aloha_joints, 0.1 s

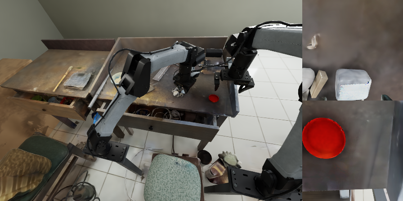R joints 16 113 94 -72 0 18, 356 -208 102, -1 -1 -100, -3 -100 1, 98. L joints -40 145 133 -75 0 -8, 387 -10 37, 4 -3 -100, -52 -85 1, 40. Camera -94 -3 559, 57 24 -79, 23 -96 -12
[-0.690, 2.536, 2.319, -1.302, -0.005, -0.142, 0.40, 0.279, 1.970, 1.640, -1.254, 0.004, 0.308, 1.00]

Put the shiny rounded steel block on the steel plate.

[-0.693, 2.593, 2.367, -1.314, -0.009, -0.162, 0.40, 0.279, 1.970, 1.640, -1.255, 0.004, 0.308, 1.00]
